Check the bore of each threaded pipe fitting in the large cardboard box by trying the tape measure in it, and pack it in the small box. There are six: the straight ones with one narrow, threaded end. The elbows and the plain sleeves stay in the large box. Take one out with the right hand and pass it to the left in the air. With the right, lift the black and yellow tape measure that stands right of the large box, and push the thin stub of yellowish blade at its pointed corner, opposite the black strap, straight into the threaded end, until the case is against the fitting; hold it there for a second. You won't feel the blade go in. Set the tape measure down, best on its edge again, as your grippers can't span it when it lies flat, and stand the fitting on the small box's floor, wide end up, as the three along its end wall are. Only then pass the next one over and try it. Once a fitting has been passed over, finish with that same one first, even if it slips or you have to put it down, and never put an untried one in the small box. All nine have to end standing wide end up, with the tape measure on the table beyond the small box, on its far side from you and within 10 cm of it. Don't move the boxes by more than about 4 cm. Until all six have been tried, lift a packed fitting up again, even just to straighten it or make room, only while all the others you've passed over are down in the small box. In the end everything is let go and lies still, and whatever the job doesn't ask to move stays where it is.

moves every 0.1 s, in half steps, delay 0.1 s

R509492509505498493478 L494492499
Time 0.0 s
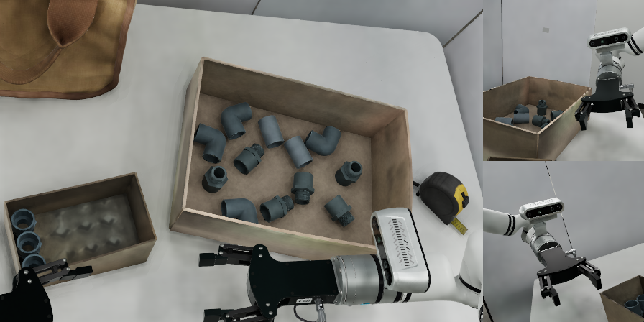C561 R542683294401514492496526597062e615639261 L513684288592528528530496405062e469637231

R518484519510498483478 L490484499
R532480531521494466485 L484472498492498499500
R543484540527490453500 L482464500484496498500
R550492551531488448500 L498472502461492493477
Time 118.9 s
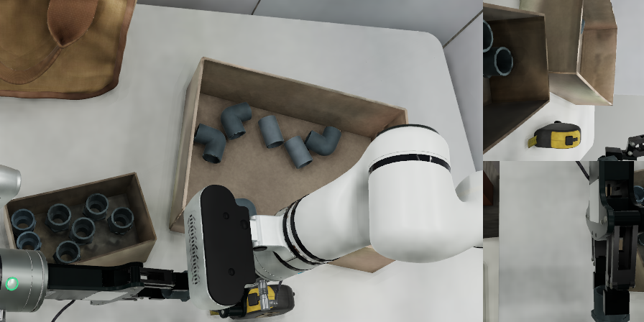C561 R541682294479598498487499599019e610611291 L533678292592537511536407505039e460632233

L508502501500500500462
L504500501500500500462
L502500502500500500474
L502498500500500500476
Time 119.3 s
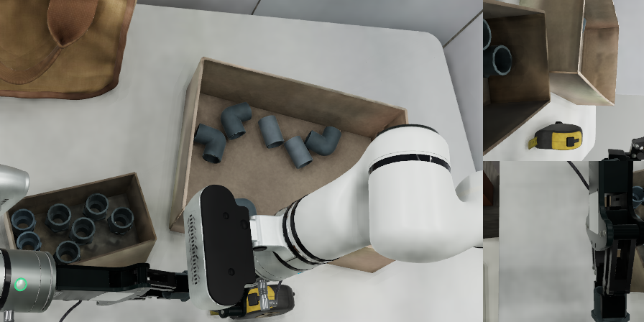C561 R541682294479598498487499599019e610611291 L534679292592537511537407505025e461633233

L502498500500500500476
L502498502500500500476
R500500500500500500519
R500500500500500500519
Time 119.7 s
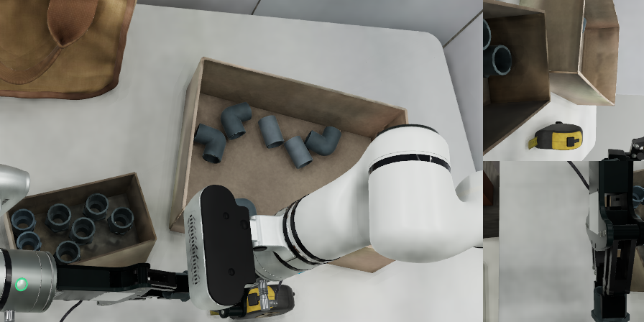C561 R541682294479598498487499599020e610611291 L534679292592537511537407505025e461633233

R500500500500500500516
hold
hold
hold
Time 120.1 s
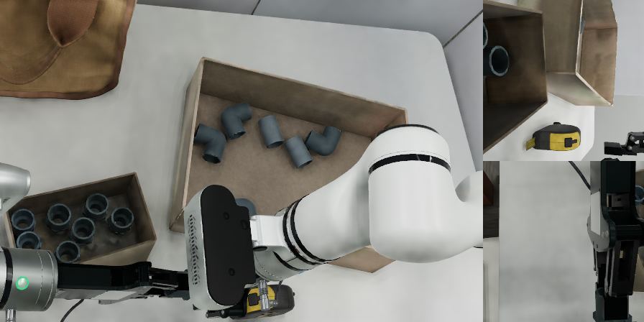C561 R541682294479598498487499599037e610611291 L535679293592537511536407505025e461633233

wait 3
R512492502
R524486503
R554492507499500508500
R575502510498500518500
R603526516494504531515
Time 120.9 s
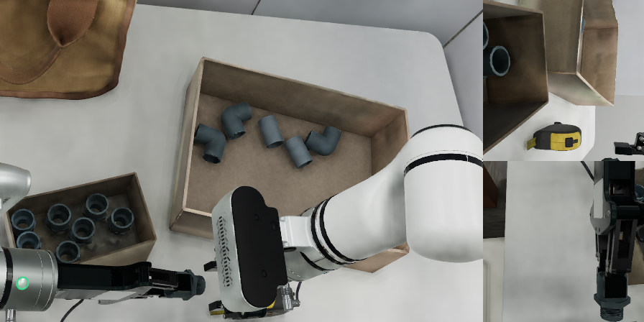C561 R545680293476597497485499599037e616612291 L535679293592537511537407505025e461633233

R615544516492504541515
R627556513490508541510
R618554510488508541500
R586538508490508531500e538520416
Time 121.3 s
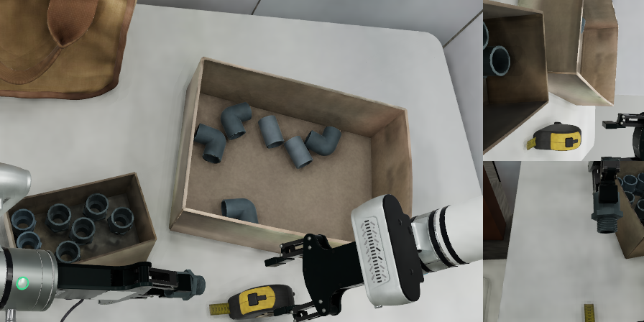C561 R568689296447584492482497598051e648618267 L535679293592537511537407505025e461633233

R554524503491508521500e508520455
R517508494494502511500
R505502495
R496496499
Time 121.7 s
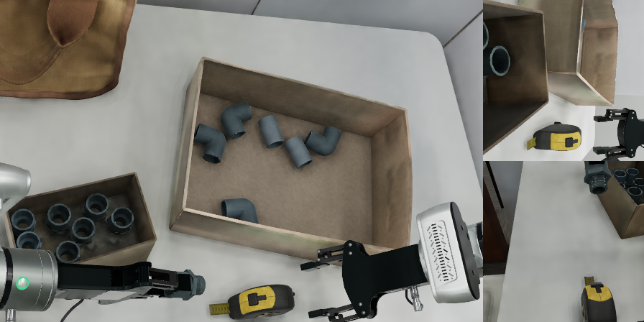C561 R578694297437577491485500599052e652621257 L535679293592537511537407505025e461633233

hold
hold
R492508499
R484518498
R468538496
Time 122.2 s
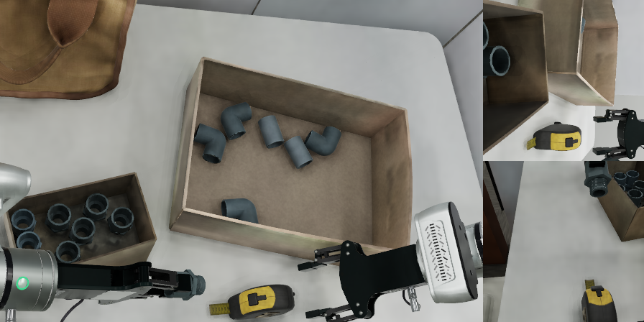C561 R577693297436577491485500599052e652621257 L535679293592537511537407505025e461633233

R457554492
R455552492
R459546492
R470532496
